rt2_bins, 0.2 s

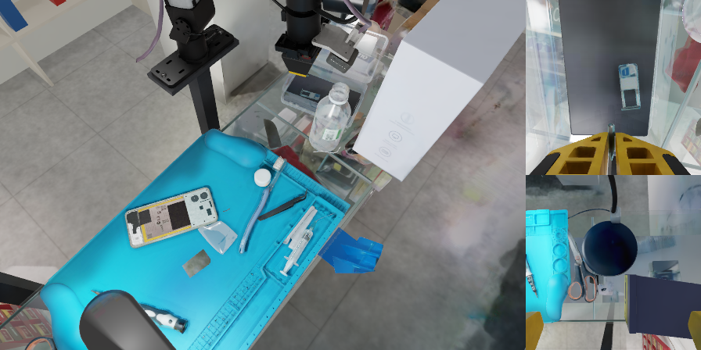R 276 -355 313, 50 0 -86, -1 -100 0, 94. L 245 383 72, 13 4 -99, 25 -97 0, 3. Camera 493 -36 560, -29 35 -89, 76 65 1

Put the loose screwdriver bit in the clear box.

0 128 128 128 128 128 128 0 128 128 120 128 128 128 254
